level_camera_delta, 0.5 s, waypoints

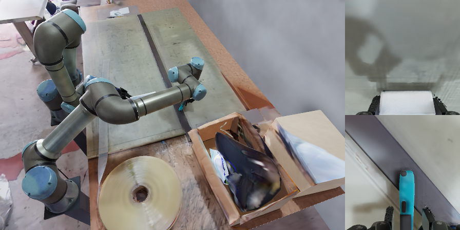R 72 942 818, -19 98 -1, -90 -16 41, 35. L -269 977 860, 63 75 21, -31 -1 95, 61. Camera 998, 0 80 60, 100 0 0

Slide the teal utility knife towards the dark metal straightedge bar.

R498505496500499501499 L500500500500500500459
